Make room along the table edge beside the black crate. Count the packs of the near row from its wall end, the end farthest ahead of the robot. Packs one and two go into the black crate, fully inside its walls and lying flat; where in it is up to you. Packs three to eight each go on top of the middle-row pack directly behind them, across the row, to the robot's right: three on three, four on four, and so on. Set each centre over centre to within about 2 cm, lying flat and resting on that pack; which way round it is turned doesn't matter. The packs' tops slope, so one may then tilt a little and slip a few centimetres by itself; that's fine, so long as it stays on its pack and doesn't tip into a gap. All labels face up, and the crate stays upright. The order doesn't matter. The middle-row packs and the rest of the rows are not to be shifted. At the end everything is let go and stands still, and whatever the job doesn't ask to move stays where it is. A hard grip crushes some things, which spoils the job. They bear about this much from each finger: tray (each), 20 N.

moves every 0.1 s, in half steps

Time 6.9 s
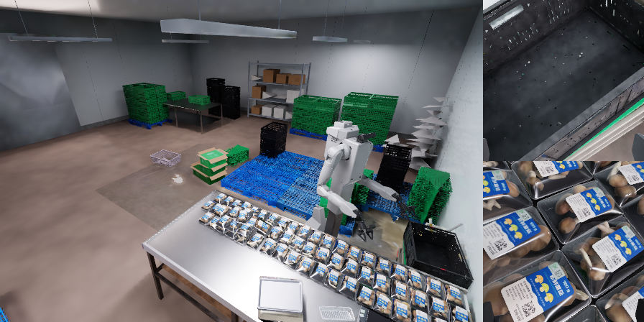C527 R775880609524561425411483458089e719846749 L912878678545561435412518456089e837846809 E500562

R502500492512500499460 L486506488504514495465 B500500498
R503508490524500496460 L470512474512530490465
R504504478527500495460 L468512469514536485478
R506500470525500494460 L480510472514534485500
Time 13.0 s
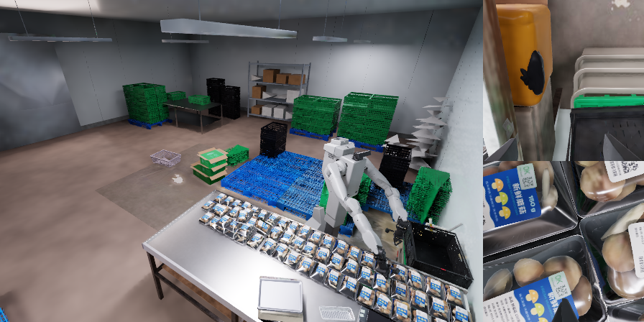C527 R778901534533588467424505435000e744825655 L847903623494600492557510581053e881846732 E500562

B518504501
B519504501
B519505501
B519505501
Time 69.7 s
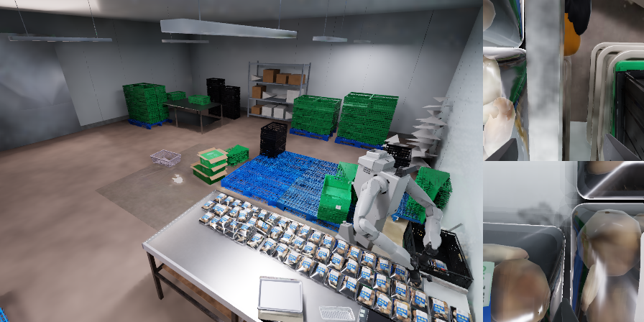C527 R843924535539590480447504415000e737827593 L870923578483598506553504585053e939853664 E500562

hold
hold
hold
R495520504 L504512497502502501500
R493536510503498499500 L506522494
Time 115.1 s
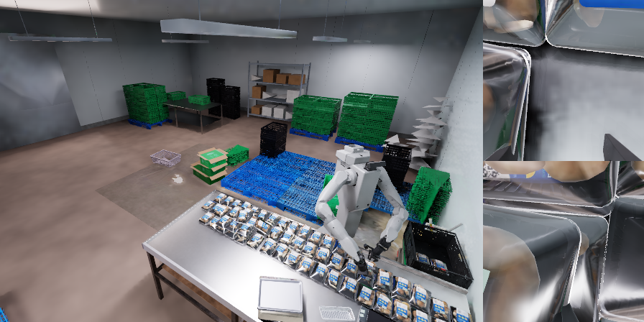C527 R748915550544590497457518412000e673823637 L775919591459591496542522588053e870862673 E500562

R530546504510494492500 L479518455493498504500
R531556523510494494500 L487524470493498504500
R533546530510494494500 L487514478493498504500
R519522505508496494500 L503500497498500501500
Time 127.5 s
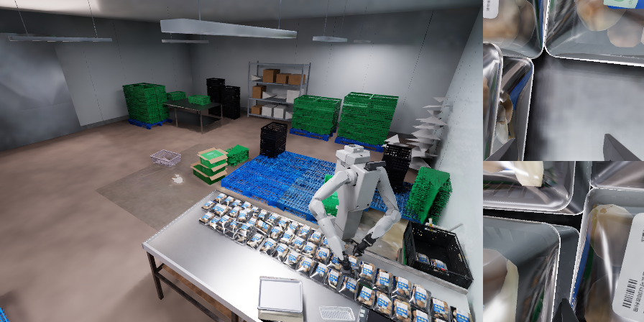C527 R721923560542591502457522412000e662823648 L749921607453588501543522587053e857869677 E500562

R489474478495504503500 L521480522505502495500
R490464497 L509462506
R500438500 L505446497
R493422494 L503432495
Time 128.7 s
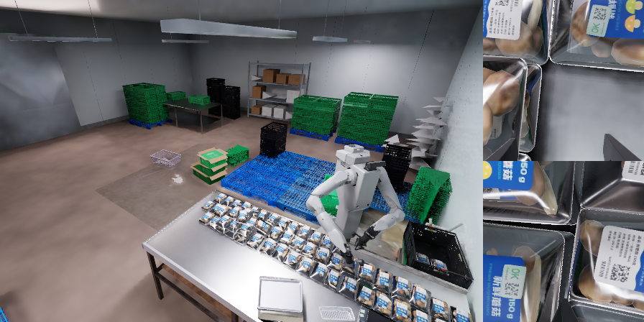C527 R721902557541591499456519412000e656815651 L751903610455589503545520587053e862865673 E500562

L504504501
hold
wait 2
R501502527498502501500 L500502525502502499500
R500502554495502503500 L498502547
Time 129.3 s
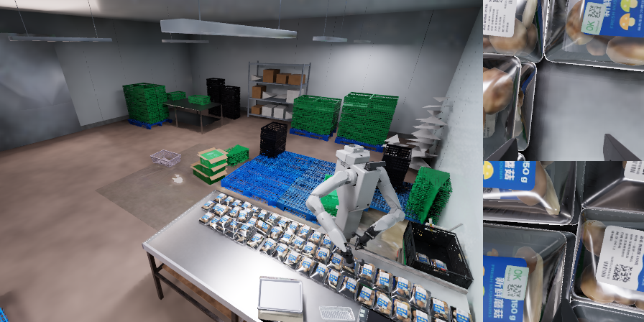C527 R721902558541591498455517412000e656815651 L751903611455589503545519587053e863865673 E500562

R501504581496502501500 L498502562505504497500
R489506580495504503500 L495504565505504497500
R488506574497504505500 L495504559505504497500
R497502574497504503500 L496502559
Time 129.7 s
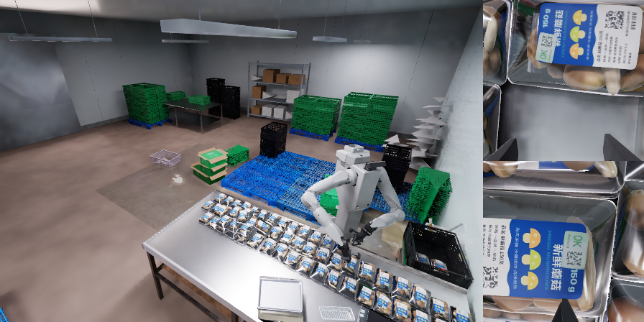C527 R721903574538592493453513413000e647811662 L750903625457590508547514587053e865867676 E500562

R499502574495504503500 L498502560503502497500
R501502581495504503500 L497504564505504497500
R496504555 L497504541
R494504552498502501500 L498502539501502498500
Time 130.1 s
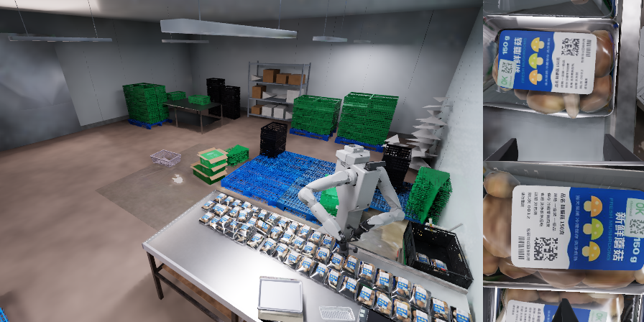C527 R721904587536593489450509414000e641807671 L750903635459590512549511586053e867868679 E500562

R495504559495504503500 L497504549503502497500
R505502580496502501500 L495502563503504497500
R501504556 L495504542
R494504552497504503500 L497504541502502499500
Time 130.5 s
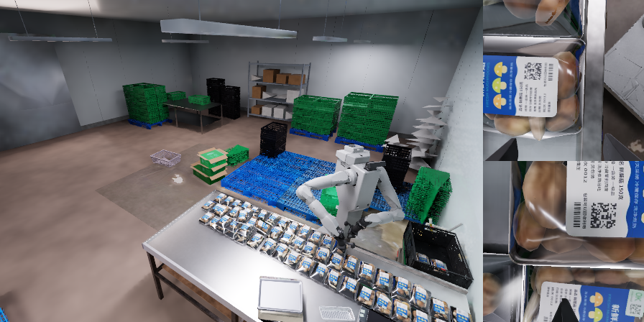C527 R722904598535593487450507414000e638804677 L749903645461591515552509585053e868869681 E500562

R497502557495506503500 L497504549502502499500
R509502583498502501500 L498506560503504497500
R500504554 L496504546
R496526545 L494522531e494522523
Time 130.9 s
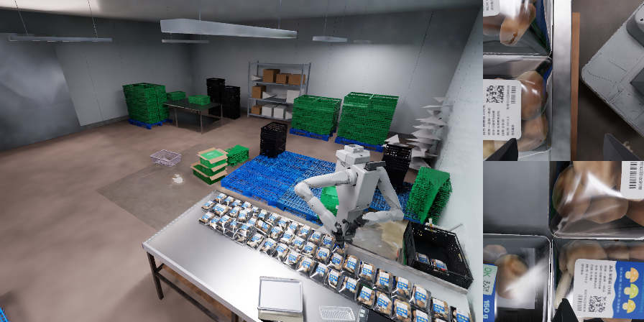C527 R721905610532593483447503415000e635800683 L748904655463591518553505584053e869871684 E500562

R497540541496502499500 L493540527500502500500e492528531
R501550552 L492552539504502499500
R503534542 L494536529
R500532515 L495532505
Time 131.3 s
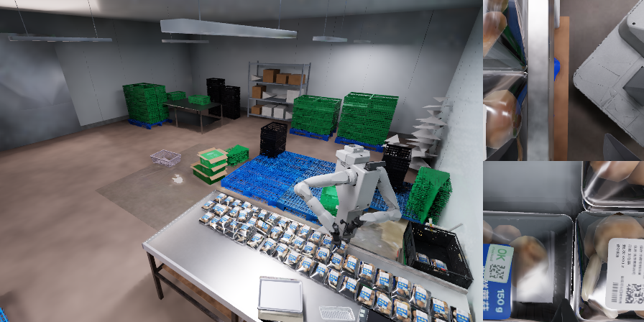C527 R720914619532593484447503415000e635800684 L747912662464591521554503584053e868875689 E500562

R502534494501500498500 L496536491
R502538492 L497540489
R505534497 L495534497
R504524501 L494524498
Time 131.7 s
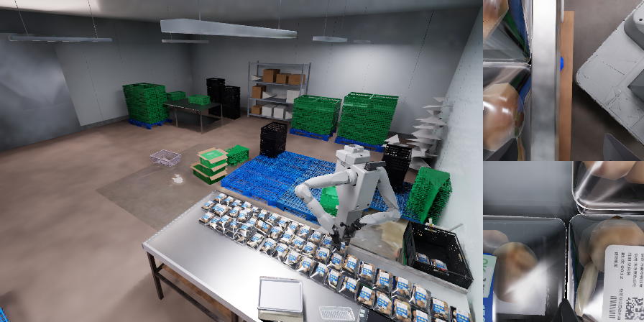C527 R720919617532593483447503415000e636803682 L748918660464591520553503585053e867876690 E500562

R502520501 L495520497
R501518496501500498500 L495518495e488514513
R501518496 L495518495e488514513
R502518499 L494518500
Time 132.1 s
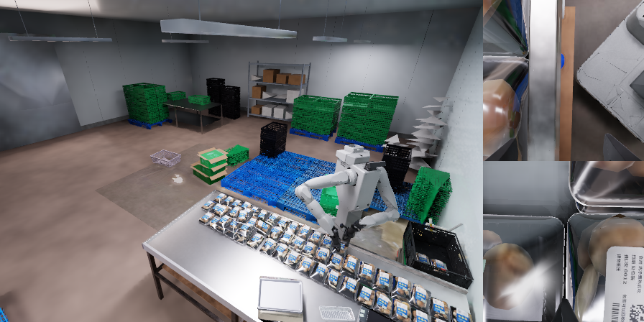C527 R720922616533593483447503416000e637804681 L748922659464591520553503585053e866878692 E500562

R502518499 L492516500
R502518499 L493514496
R502512499 L493508496
R502506499 L494504498
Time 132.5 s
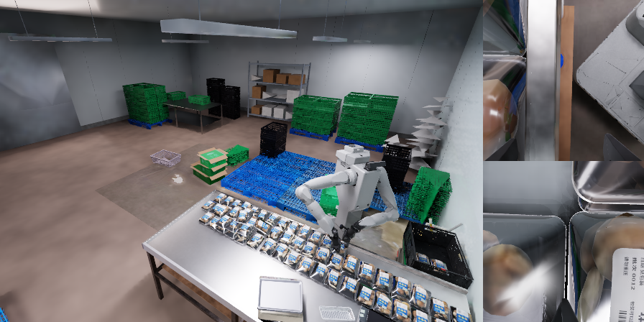C527 R720924616533593484447504415000e637806680 L748923659464591520553502585053e866878693 E500562

R502502499 L494502498
L492500498
L494500498
hold
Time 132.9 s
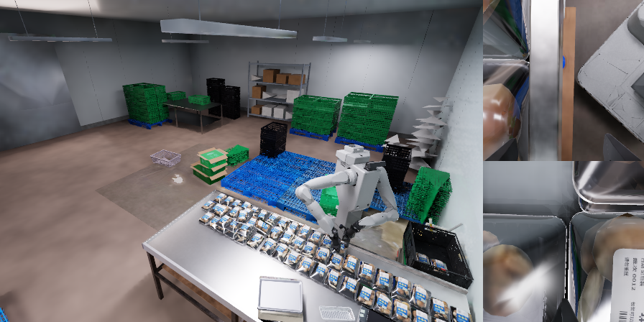C527 R720924616533593484447504415000e637806680 L747923659464591520553503584053e865878693 E500562

hold
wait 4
R499520502502498499500 L503512497
R499538502 L504522493
R499548504504498499500 L503528495
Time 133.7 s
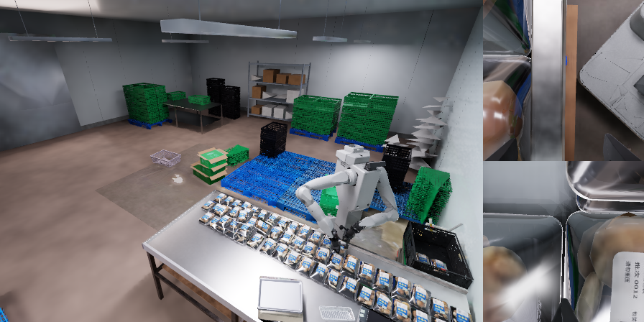C527 R720928616534593484447505415000e638807679 L747926658463591519554504584053e865879693 E500562

R503546505 L499528498
R501534498 L494520492
R497528495 L489512487
R494522498 L499514502
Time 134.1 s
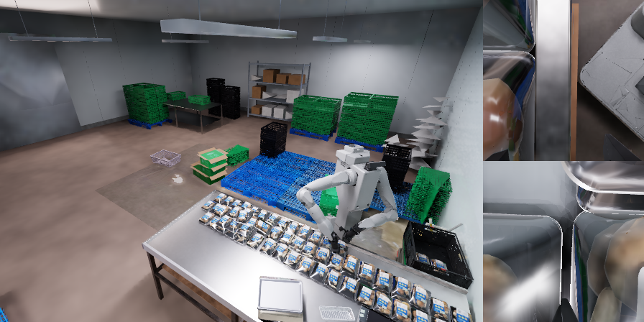C527 R720933615535593485448506415000e640811676 L746928657463591520554503584053e864879694 E500562

R496516501 L513520520
R497514503 L514532518
R497514505 L511542513
R497512505e500514506 L508534502
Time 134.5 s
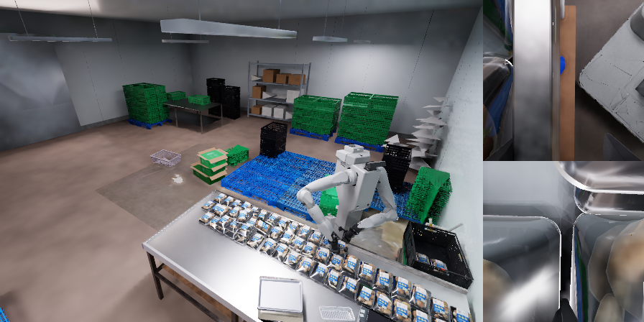C527 R720935615535593485448506415000e640812676 L746932660463591520554504584053e864880696 E500562

R496512507e500512508 L505522495496498499500
R502512517504500499500 L503512490494496500500
R504512524 L500506485493494504500
R512510532506498500500 L496502478491494504500
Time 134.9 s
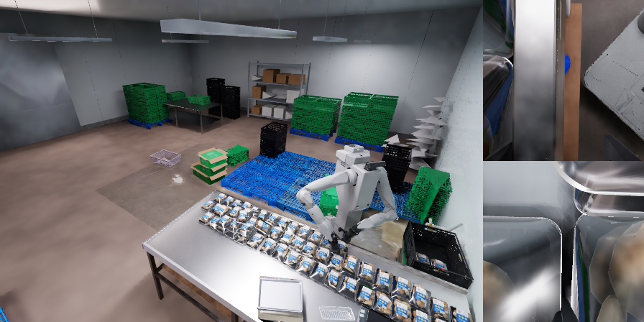C527 R721935615535592485448506415000e640813677 L746934659461591517553507584053e864881697 E500562

R521508539506498500500 L491500473491494504500
R521496537511496497500 L492498469488494505500
R522486535515494492500 L497500466483490508500
R520466526523492485500 L493486459478488511500
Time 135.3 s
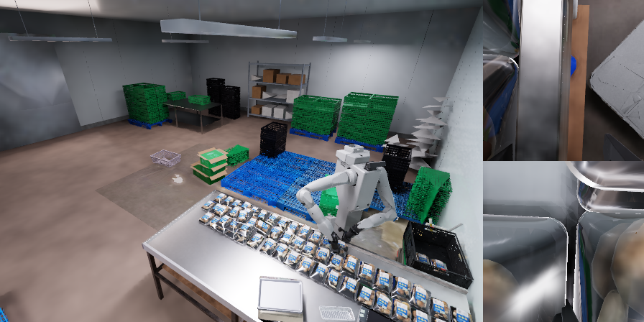C527 R720933615535593487449507414000e640812677 L745934659458590513551511586053e865882699 E500562

R518450519527490483500 L490474454477488510500
R512438516525490484500 L481446456478488511500
R502434515520492487500 L475424456478488513500
R488434536515494492500 L464398480483494510500
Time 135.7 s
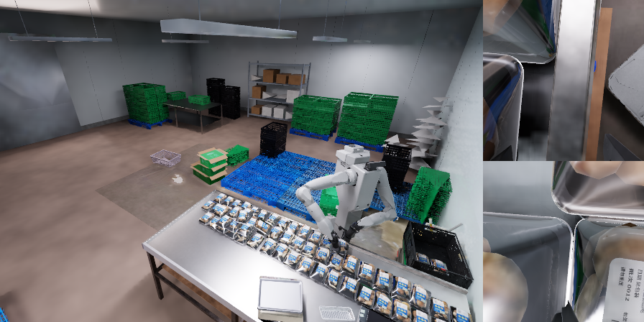C527 R719921614542591498454519413000e638806679 L743927656454589504545520587053e866882701 E500562

R481432555512496495500 L460386495486496505500
R492458554510498494500 L469416492491498504500
R502484538509498496500 L478454473488498507500
R519500530510498494500 L494486467489496503500
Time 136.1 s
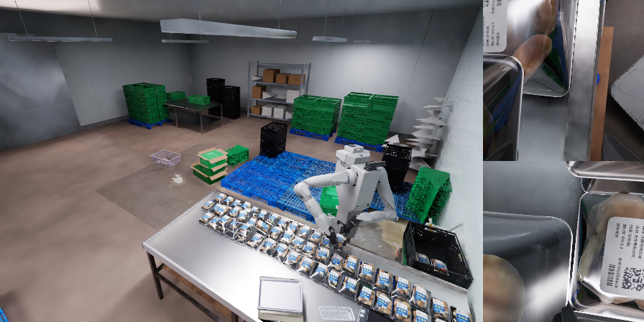C527 R714914617541591498454519413000e635800684 L738914660452588503546522586053e864881697 E500562

R525502531510496492500 L502494469491494502500
R525502531510496492500 L502494469491494502500
R525502531510498492500 L500494469491494502500
R522502533510498492500 L500494469491494502500
R523502531510498494500 L500492469491494502500
R511502507510496492500 L486492443489494503500
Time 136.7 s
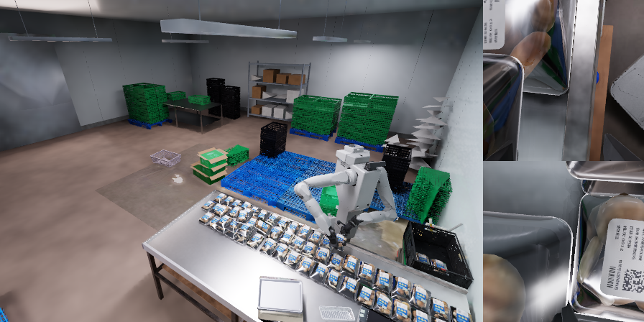C527 R714914617541591498454519413000e635800684 L738915660453588503546521586053e864881697 E500562

R501502482510496492500 L474492419489494503500
R492500461510496494500 L463490399489494503500
R492500454508496494500 L458480395491494504500
R496502462510494492500 L459480404491494504500
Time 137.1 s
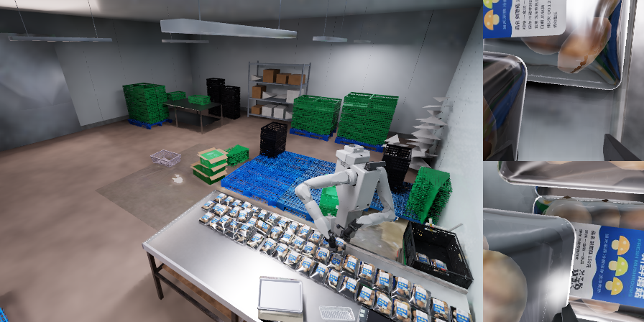C527 R707914605541591499454519413000e637803680 L733916647453588502544521587053e856880692 E500562

R495504464510494492500 L459482406491494504500
R498502462510496494500 L459482404491494504500
R497502458508496494500 L458482402491494504500
R508502479508496492500 L469480423491496504500
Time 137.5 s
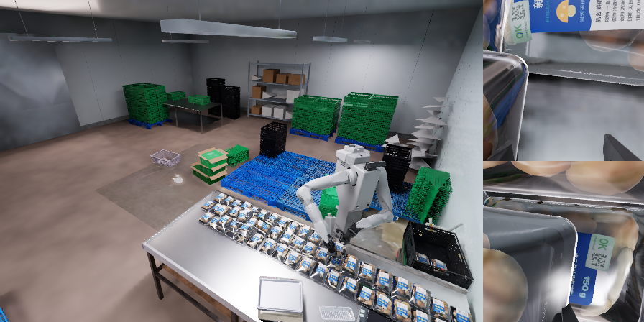C527 R701914592540592499455519413000e639807675 L727917634453589502543521588053e847877685 E500562

R508506479510496492500 L469482423489496503500
R505510474510494492500 L467490415491494504500
R506510471508494492500 L465484416490494506500
R518526486508494492500 L474500433490496506500
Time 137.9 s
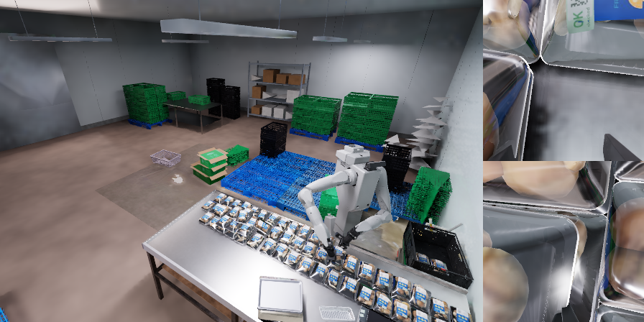C527 R697915583540592499455518413000e642810671 L723918625454589501542521588053e840875682 E500562

R526548505510496492500 L485522448491496504500
R531550517510496492500 L489522462493496504500
R534542528510494492500 L493516471493496504500
R515526506510496494500 L509502496496498501500
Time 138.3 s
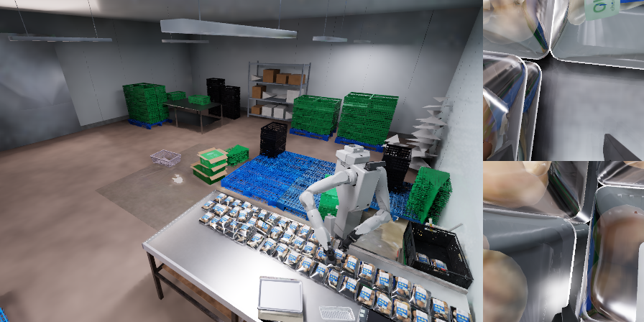C527 R697921579541591499455519412000e645815667 L722923621453588501543522588053e838874682 E500562

R496518484507498496500 L520492518501500498500
R491514479 L526496519
R488500468496502501500e510518494 L529498524505502495500e535498495
R482496466493504504500e504514499 L530498529508502494500e533496492
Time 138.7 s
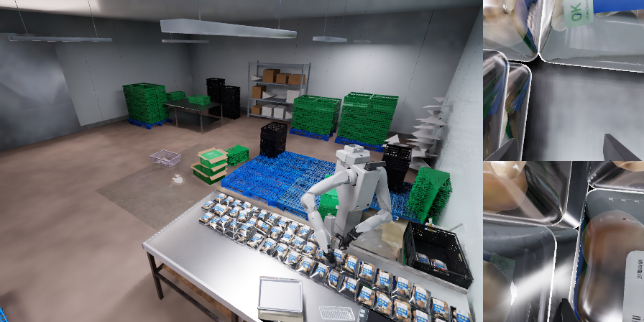C527 R697923576543590502457522412000e648818664 L724921624453588500543523587053e841875682 E500562

R489476480495502503500 L522480518505502495500
R488472505 L512460501
R497442503 L505442495
R494426500 L503432497
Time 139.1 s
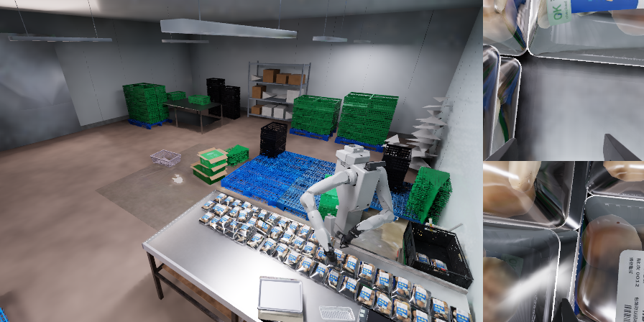C527 R697918576542591501457521412000e647817665 L727916627456590503545519587053e845873680 E500562

R491416494 L501432498
R494420492 L501434498
R494456498 L502462499
R496484499 L502486499
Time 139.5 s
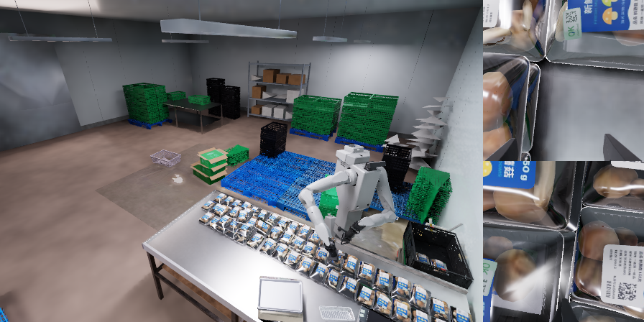C527 R696903573542591499456519412000e643810668 L727903626455589502545521587053e846870676 E500562

hold
R497504503
R497502503
hold
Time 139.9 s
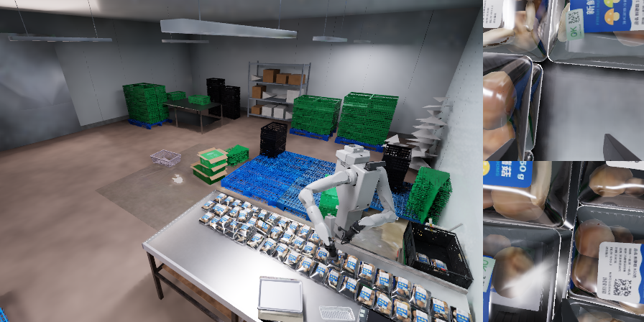C527 R695902573541591499456519412000e643810669 L727903626455589502545521587053e846870676 E500562

hold
hold
hold
R507486512500500500540 L509486513500500500537
R516472525500500500540 L516470525500500500537
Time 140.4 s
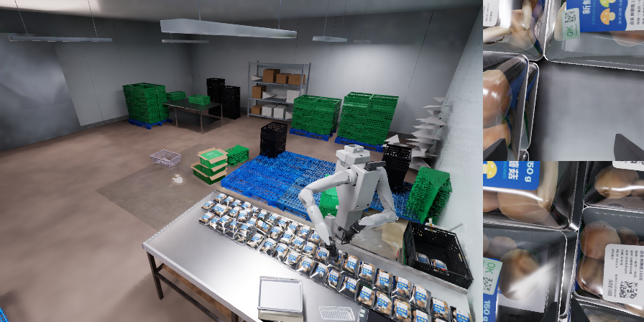C527 R698901575541591500457520412019e642809669 L728902628455589503544519588076e847870676 E500562

R525452540500500500540 L527452538500500500523
R522438543500502500540 L532442544498500499505
R524436544498502499540 L534440542
R524440542498500499533 L533444538
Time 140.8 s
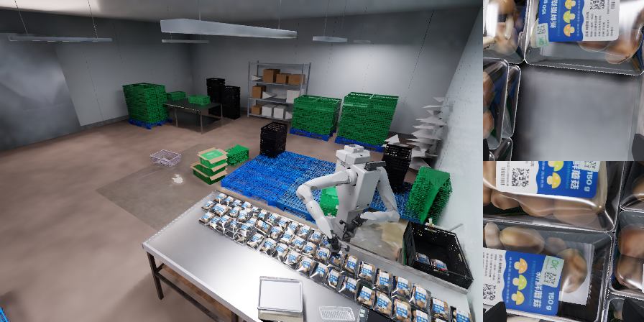C527 R703892585541591501456521412078e639803676 L733891637455589504544518588089e854869676 E500562

R518452534498500499517 L527456530
R514458525498500499506 L521464522e516506509
R505478512 L511480511e506510510
R501492502 L504494499
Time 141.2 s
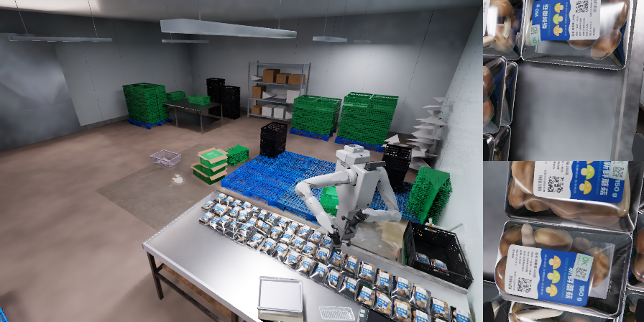C527 R706885590541591501457520412089e636799680 L737884640455589503544520588089e857868676 E500562

R499498496 L501504502
L500504500
hold
R499498496
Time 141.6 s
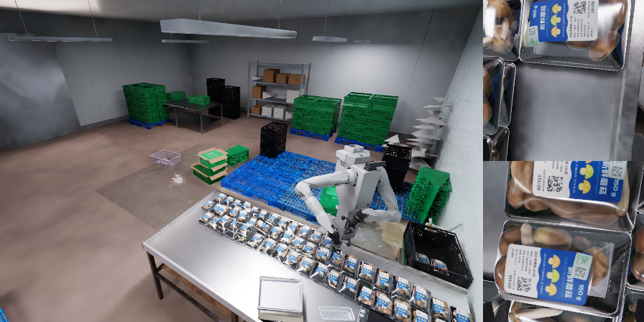C527 R705885590541591501457520412089e636799680 L737884641455589503545519587089e857868676 E500562

hold
hold
hold
hold
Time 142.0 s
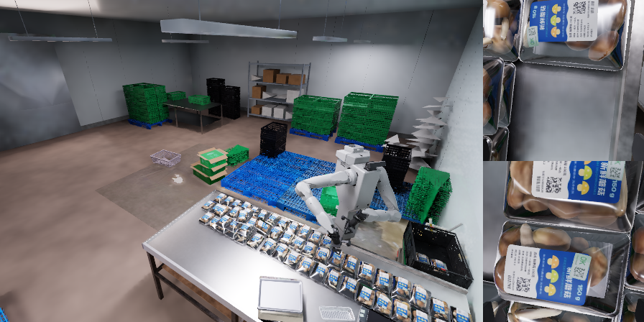C527 R705885589541591500457520412089e636799680 L736884641455589503545519587089e857868676 E500562

hold
hold
hold
hold
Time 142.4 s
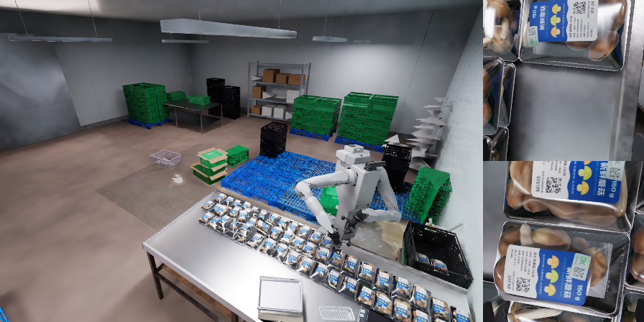C527 R705885589541591500457520412089e636799680 L736884641455589503545519587089e857868676 E500562

hold
hold
hold
hold
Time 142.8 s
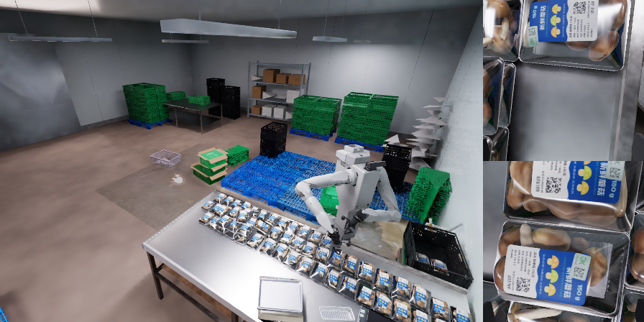C527 R705885589541591500457520412089e636799680 L736884641455589503545519587089e857869676 E500562

done
